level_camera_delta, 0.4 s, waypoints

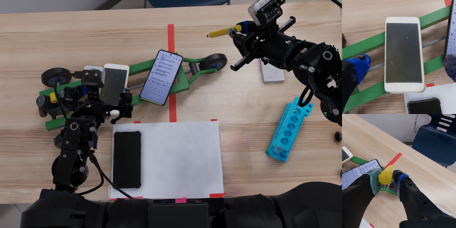R 119 593 392, -59 46 67, 75 1 66, 13. L -178 758 331, 9 64 76, 99 0 -11, 92. Camera 890, -2 94 33, 100 2 0

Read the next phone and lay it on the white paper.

R500500499500499500487 L500530500500500500491
